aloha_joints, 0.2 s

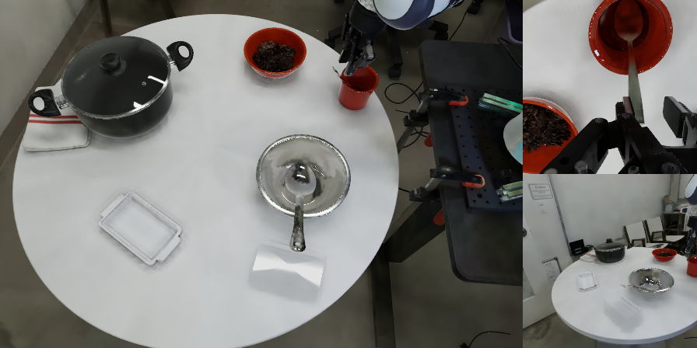R joints -36 12 13 -155 27 173 -64, 387 -169 148, 14 5 -99, -27 96 1, 36. Camera 539 467 814, 3 -46 -89, -100 -7 1
[-0.627, 0.217, 0.235, -2.701, 0.463, 3.028, -1.121, 0.40]

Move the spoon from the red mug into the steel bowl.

[-0.680, 0.342, 0.293, -2.657, 0.500, 3.131, -1.167, 0.41]
